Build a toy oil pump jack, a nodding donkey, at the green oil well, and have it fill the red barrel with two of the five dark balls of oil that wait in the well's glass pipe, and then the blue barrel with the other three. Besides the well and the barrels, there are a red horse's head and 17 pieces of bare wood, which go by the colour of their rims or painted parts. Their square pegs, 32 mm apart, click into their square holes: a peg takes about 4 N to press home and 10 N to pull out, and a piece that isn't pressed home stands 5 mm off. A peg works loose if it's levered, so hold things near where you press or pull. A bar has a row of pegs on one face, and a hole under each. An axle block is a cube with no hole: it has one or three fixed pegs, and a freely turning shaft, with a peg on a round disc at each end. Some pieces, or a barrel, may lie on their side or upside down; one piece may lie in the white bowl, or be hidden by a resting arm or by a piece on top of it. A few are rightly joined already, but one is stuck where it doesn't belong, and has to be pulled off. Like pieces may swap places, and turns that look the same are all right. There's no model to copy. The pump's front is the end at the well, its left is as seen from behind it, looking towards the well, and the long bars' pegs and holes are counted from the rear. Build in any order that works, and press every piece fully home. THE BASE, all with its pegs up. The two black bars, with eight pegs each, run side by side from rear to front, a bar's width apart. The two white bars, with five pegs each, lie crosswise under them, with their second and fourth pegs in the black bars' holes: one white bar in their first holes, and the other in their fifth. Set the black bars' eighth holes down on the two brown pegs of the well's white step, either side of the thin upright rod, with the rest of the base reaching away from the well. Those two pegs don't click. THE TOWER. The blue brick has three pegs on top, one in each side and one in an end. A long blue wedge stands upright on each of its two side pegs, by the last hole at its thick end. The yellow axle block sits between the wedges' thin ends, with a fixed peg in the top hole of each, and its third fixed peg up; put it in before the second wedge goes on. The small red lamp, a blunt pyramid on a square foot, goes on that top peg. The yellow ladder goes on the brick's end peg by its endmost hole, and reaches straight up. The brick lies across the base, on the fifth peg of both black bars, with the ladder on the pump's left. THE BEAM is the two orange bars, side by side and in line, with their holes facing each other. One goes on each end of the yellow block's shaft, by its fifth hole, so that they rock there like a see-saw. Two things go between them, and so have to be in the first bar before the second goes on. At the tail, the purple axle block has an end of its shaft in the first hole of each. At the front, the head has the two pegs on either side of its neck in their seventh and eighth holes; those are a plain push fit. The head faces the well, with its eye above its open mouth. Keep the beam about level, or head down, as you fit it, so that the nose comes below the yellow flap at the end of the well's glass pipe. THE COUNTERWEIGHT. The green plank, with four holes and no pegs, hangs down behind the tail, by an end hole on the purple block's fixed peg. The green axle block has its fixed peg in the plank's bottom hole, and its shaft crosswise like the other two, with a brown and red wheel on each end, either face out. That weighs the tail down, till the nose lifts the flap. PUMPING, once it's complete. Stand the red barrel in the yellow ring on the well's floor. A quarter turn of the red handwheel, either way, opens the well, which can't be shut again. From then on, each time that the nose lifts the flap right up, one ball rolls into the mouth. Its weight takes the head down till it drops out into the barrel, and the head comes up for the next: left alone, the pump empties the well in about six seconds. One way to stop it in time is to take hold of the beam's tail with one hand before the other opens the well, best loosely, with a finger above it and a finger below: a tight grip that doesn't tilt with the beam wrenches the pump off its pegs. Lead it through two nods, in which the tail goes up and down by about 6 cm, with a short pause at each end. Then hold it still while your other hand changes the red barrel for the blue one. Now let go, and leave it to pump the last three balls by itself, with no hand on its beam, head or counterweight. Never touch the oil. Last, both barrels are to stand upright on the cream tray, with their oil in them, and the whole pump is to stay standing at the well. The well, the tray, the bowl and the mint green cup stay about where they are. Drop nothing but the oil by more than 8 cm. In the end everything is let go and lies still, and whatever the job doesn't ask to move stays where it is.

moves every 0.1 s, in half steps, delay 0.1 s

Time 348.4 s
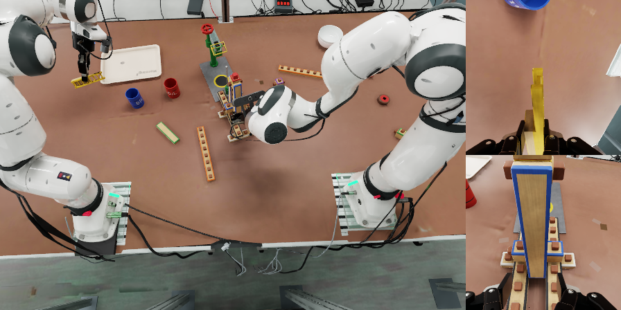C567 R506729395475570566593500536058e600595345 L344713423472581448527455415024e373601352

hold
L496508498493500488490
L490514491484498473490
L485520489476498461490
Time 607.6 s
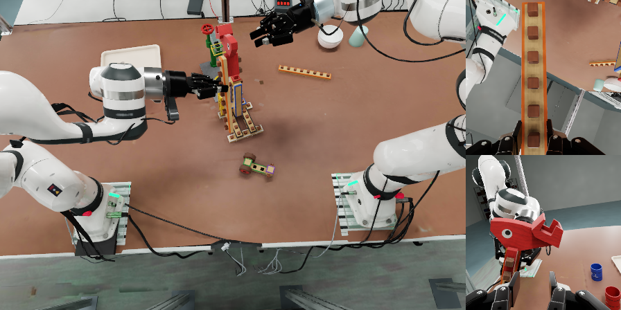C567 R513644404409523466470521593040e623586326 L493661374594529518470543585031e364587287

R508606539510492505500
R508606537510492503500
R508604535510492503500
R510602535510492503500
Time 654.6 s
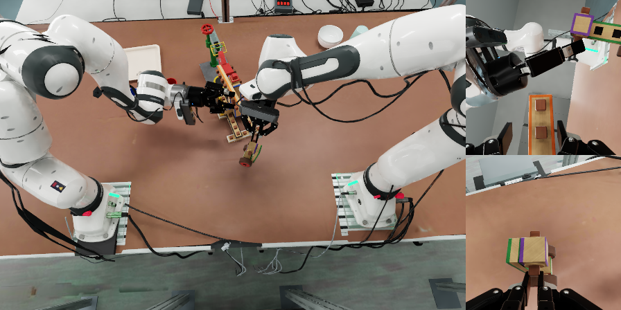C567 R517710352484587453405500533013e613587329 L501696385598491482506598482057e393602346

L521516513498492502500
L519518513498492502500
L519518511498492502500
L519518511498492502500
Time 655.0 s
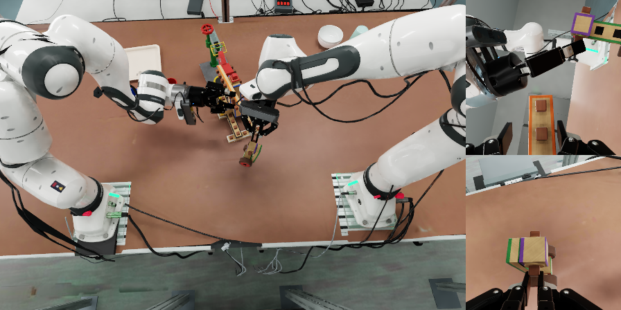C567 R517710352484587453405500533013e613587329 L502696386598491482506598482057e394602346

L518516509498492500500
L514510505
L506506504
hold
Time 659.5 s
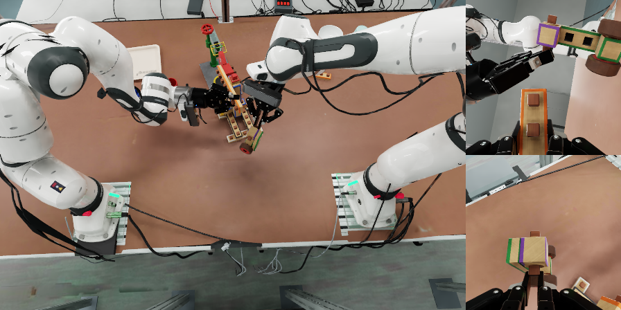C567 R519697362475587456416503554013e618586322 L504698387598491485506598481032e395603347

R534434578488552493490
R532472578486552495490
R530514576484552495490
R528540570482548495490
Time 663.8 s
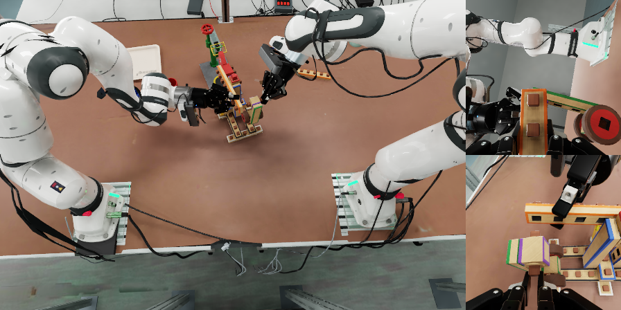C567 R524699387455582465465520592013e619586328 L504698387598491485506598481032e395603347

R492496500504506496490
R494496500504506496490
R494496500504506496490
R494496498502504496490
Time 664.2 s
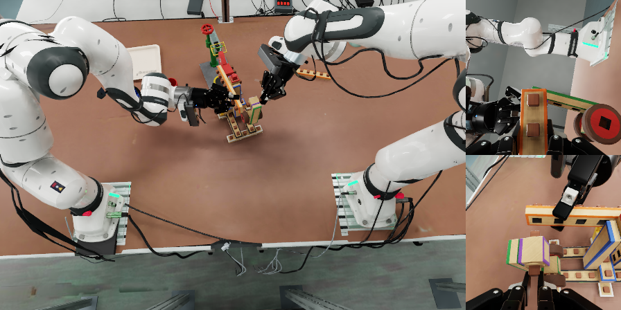C567 R524699386455582465466520592013e619586328 L504698387598491485506598481032e395603347

R496496498
hold
hold
R506502502
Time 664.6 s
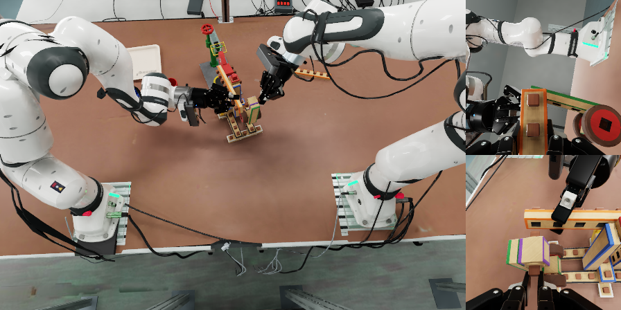C567 R522698386455582466468520592013e619586327 L504698387598491485506598481032e395603347

R506504500
R506504500
R506504500
R504504500
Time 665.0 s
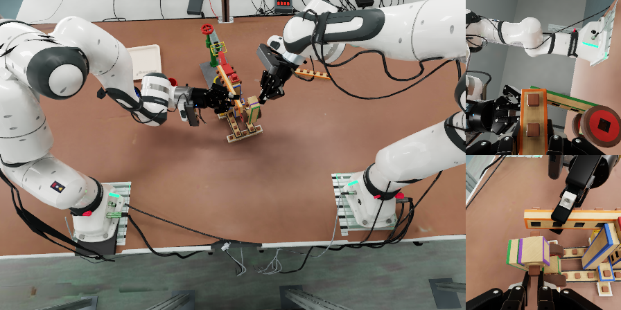C567 R523698386455583467468520593013e619586327 L504698387598491485506598481032e395603347

R504504500
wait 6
R500500502
R498500502
R496500500
R496500500
R494500500
R492500500
R492500498
R490500497
R490500497
R488500495
R486500495
R486500495
R484500495
R484500495
R482500495
R482500493
R482500493
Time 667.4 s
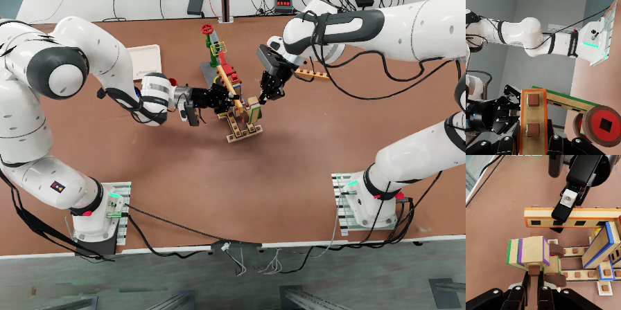C567 R523699386456583467468520593013e619586327 L504698387598491485506598481032e395603347

R480500493
R480500495
R480500495
R480500495
R480500495
R480500495
R480500495
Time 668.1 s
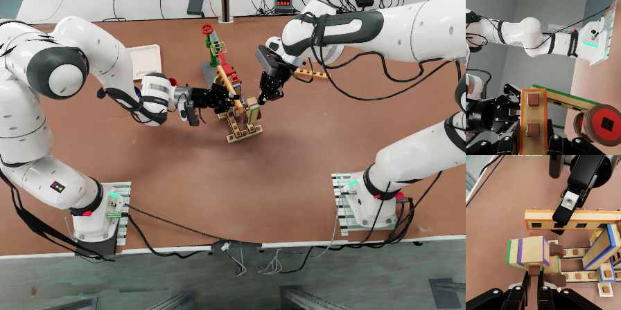C567 R522699385456583467468519593013e619586327 L504698387598491485506598481032e395603347

R482500499
R486502501
R488502503
R490504503
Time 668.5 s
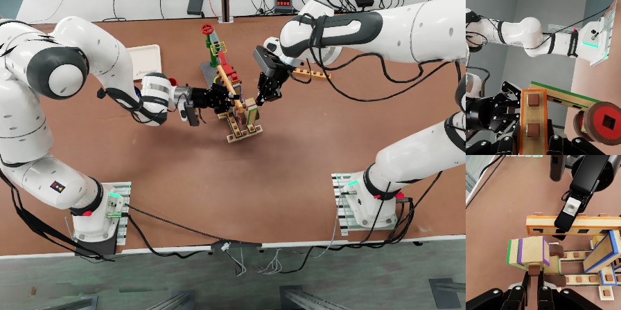C567 R520698384456584467468519593013e619586326 L504698387598491485506598481032e395603347

R490504501
R488506501
R488506501
R488506501
R488504503
R488504503
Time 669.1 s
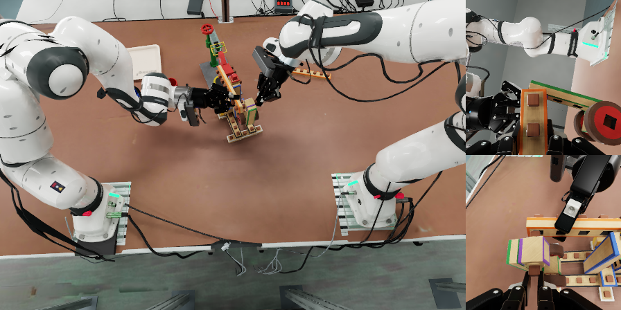C567 R520698384456584467468519593013e619586327 L504698387598491485506598481032e395603347

R488504503
R488502501
R490500501
R490498499
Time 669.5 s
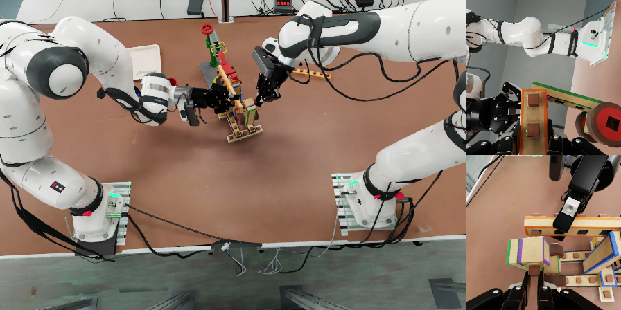C567 R519699385456583467468520593013e618586328 L504698387598491485506598481032e395603347

R492496498
R492496498
R492496498
R492496498
R492496498
R492496498
R492496498
R492496498
R492496498
R492494498
R492494498
R492492500
R494492500
R492490502
R492490502498502502490
R492488504
R492488504
R494486506
R494486506
R492484506
R492484508
R492484506
R492486506
R492488504
R492488504
R492490504
R490490501
R490492501
R490492501
R490492501
R490492501
R490492501
R490492501
R490492501
R490492501
R490492501
R490492501
R490492499
R490492499
R490492499
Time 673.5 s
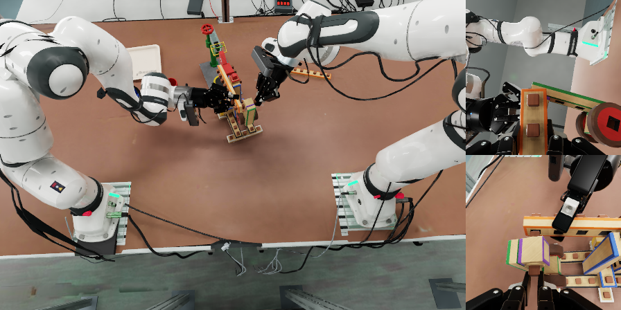C567 R519699385456583467468520593013e618586329 L504698387599491485506598481032e395603347

R490492499
R490492499
R494492502
R496492502
R502492504
R506492506
R510492507
R516492509
R519492509
R525494510
R528494508
R530496506
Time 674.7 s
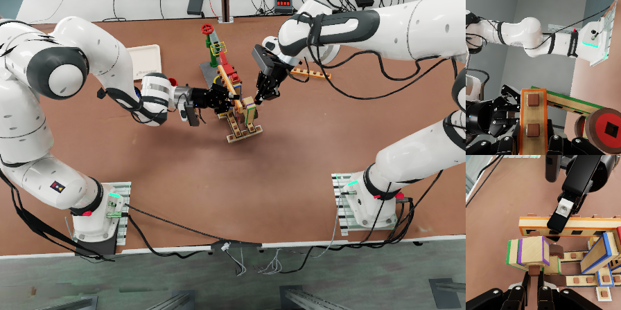C567 R519699386455583467469520593013e618586329 L504698387598491485506598481032e395603347

R528496504
R526496500
R526496500
R524496497
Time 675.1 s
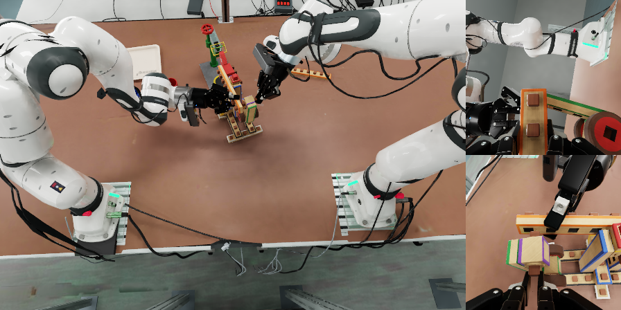C567 R520699387455583468469520593013e618586329 L504698387598491485506598481032e395603347

R524496497
R522496499
R518496499
R512496497
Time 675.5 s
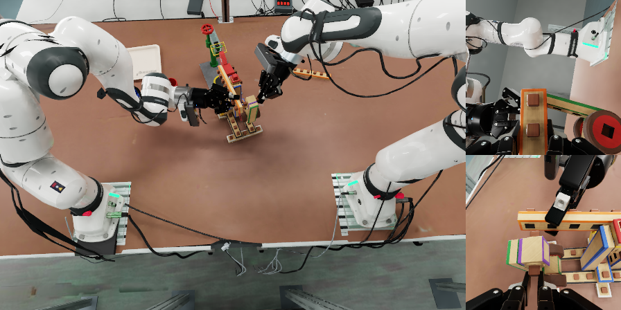C567 R522699387455583466469521593013e618586329 L504698387598491485506598481032e395603347

R506496494
R504496492
R504496492
R502496492
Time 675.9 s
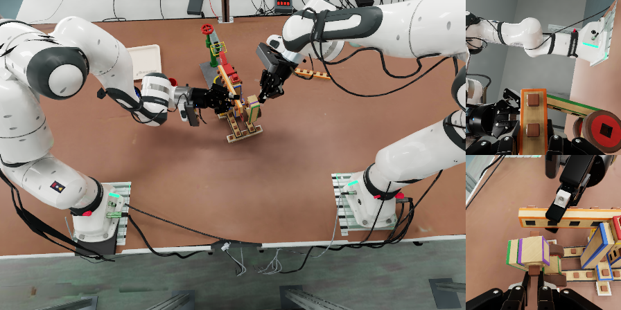C567 R523699387455583466468521592013e619586329 L504698387598491485506598481032e395603347

R500496494
R498498496
R496500498
R496502500
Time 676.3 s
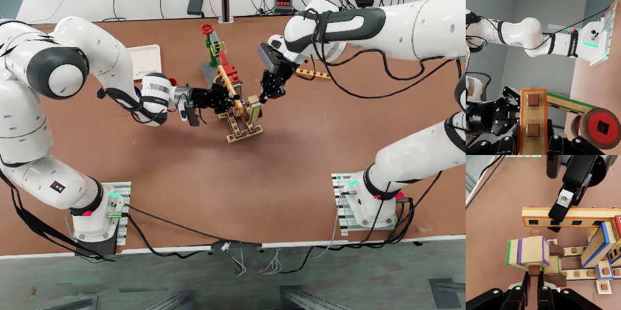C567 R523698387455583467469520593013e619586327 L504698387598491485506598481032e395603347

R496502500
R496502500
R496502500
R496502502
R496502502
R496502502
R498502502
R498502502
R498502500
R496502500498502502490
R496502498
hold
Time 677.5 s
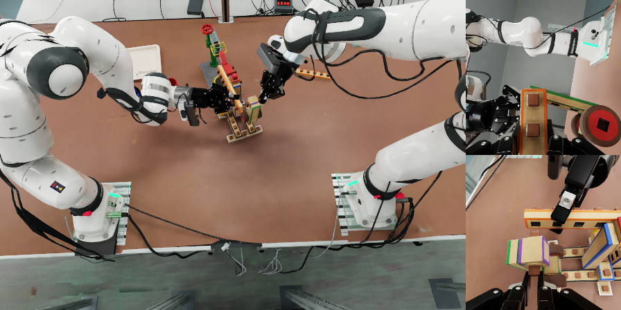C567 R523698386454582466469520593013e619586327 L504698387598491485506598481032e395603347

R498502498
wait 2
R498502500
R498502500
R496504500
R496504500
R496504500
R496504502
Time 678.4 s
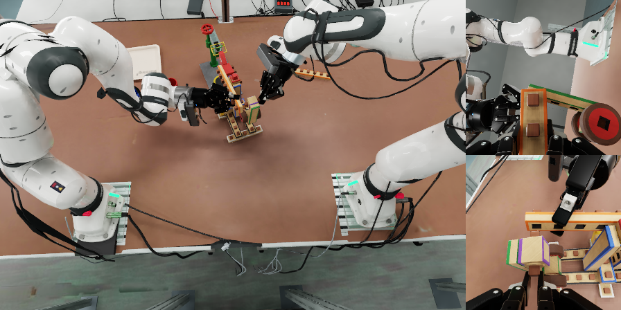C567 R522698386454582466469521593013e619586327 L504698387598491485506598481032e395603347

R496504502
R496504502
R494504502
R494504502
R494502502
R494502502
R494500502
R494500502
R494500502
R494500502
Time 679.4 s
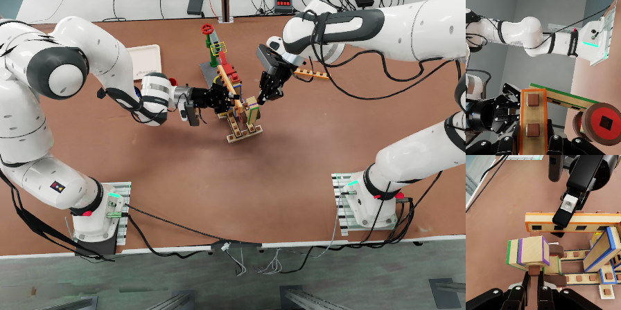C567 R521698385454582466468521593013e619586327 L504698387598491485506598481032e395603347

R494500502
R494498500
R494498500
R494496500
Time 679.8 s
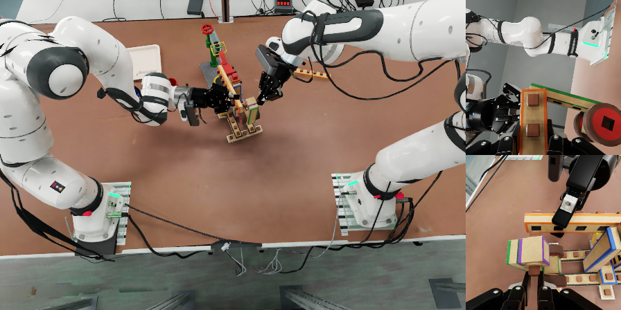C567 R521698385454582466469521593013e619586327 L504698387598491485506598481032e395603347

R494498502
R496498500
R496500500
hold
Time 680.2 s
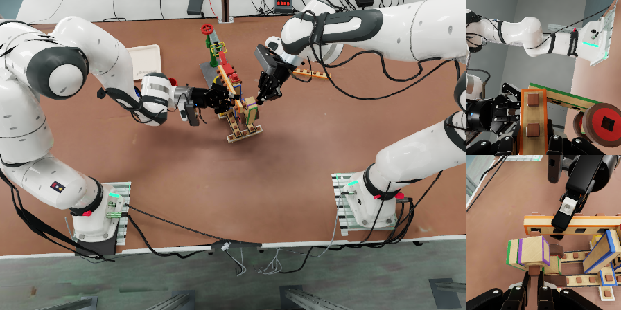C567 R520698385454582466469521593013e619586327 L504698387598491485506598481032e395603347

R496500500
hold
hold
R496500500
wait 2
R496500500
hold
R498500500
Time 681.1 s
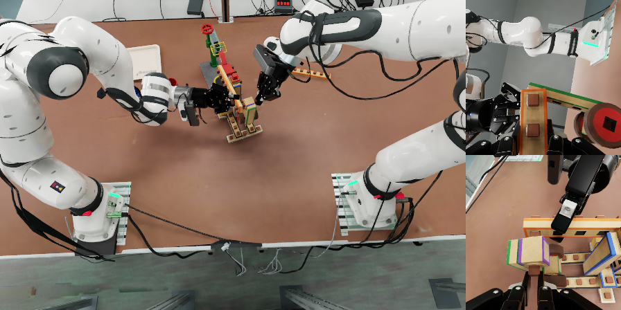C567 R519698385454582466469521593013e618586328 L504698387599491485506598481032e395603347

R496500498
R496500498
R496500498
R494500498
R494500498
R492500498
R492500498
R492500496
R492500496
R492500496
R492500496
R492500496
R492500496
R494500496
R494500496
R494500496
R494500496
R494500496
R494500496
R494500496
R494500496
R494500498
R494500498
R494500498
R494502498
R496504498
R496504498
R496504498
R500502502
R510504505
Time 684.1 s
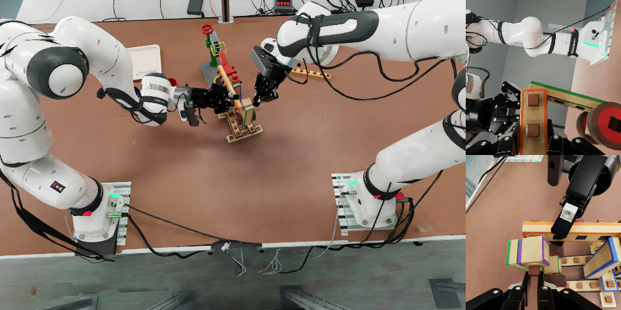C567 R517699384454582466469521593013e618586329 L504698387598491485506598481032e395603347

R510504507
R510502507500502498490
R508500504
R508500504
R508498506
R508498506
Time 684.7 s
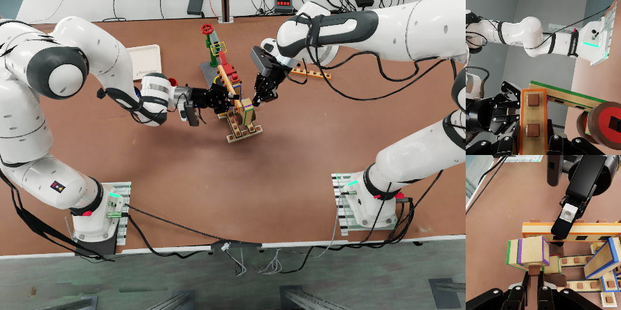C567 R517699384454582466469521593013e618586329 L504698387598491485506598481032e395603347

R506496506
R506496506
R506496506
R508496506
R508496506
R508496506
R508496506
R508496506
R508496506
R508496506
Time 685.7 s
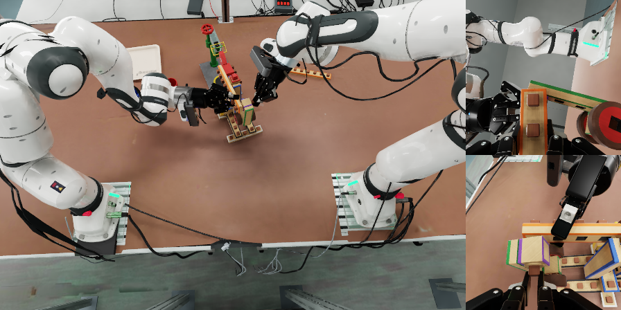C567 R517699384454582466470521593013e618586329 L504698387598491485506598481032e395603347

R506496504
R506496504
R506496502
R504496502
R504496502
R504496502
R504496502
R502496500
hold
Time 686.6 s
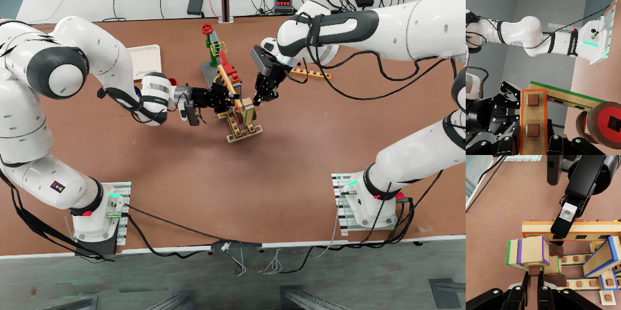C567 R518699385455582466470521593013e618586329 L504698387599491485506598481032e395603347

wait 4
R498498500
R496498498
R494498498 L500500498
R492498498 L502500498
R488498495 L504500500
R484498495 L506500500
R480498493 L510500503
R477498491 L512500503
R475498490 L514500503
R471500490 L516500505
R473500490500502504490 L516502505
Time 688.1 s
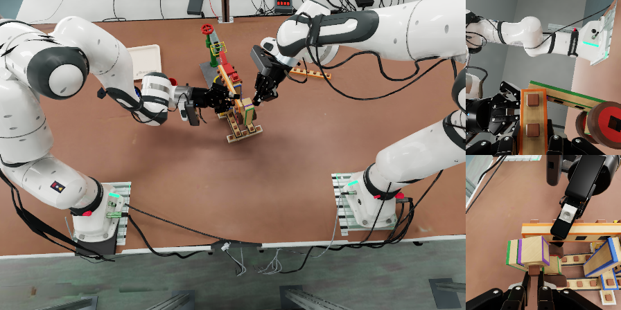C567 R517698384455583466470522593013e618586329 L504698387598491485506598481032e395603347

R474502492 L514502505
R475502490500504504490 L514502505
R475500490500506502490 L514502505
R475500490500506500490 L514502507
R475498490502504498490 L514502505
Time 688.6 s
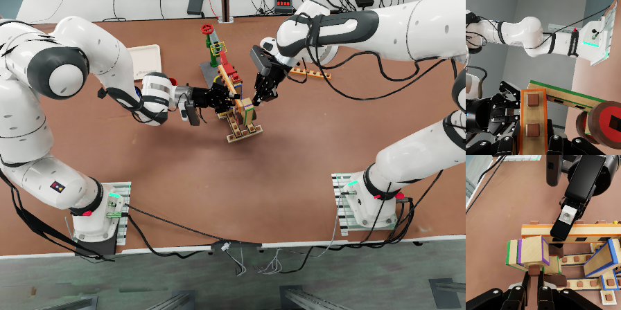C567 R517698384455583466471522593013e618586329 L505698387598491485506598481032e395603347

R474498492502500498490 L514502505
R474498492504498498490 L514502505
R474500494502496500490 L514504505
R474500494502494502490 L514504505
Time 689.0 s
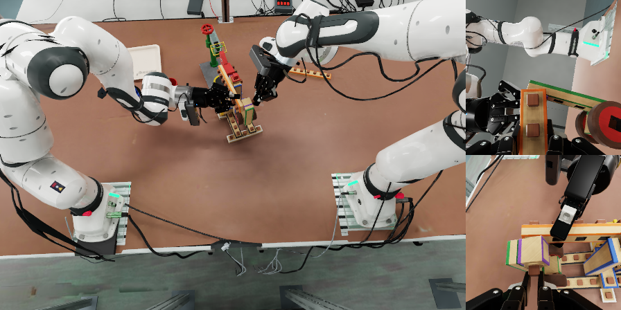C567 R517698384456584467471522593013e618586328 L505697387598491485506598481032e395603347

R472502494500492504490 L514504505
R472502494500490506490 L514504505
R472504494498492508490 L512504505
R472506494497492510490 L512504505
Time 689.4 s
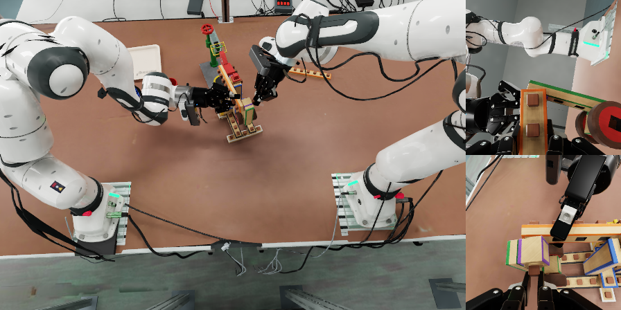C567 R517698384457584467471522593013e618586328 L505697387598491485506598481032e395603347

R472506494497494512490 L512504505
R472506494495496514490 L512504505
R472508492495500514490 L512504507
R472508492495502514490 L512504507
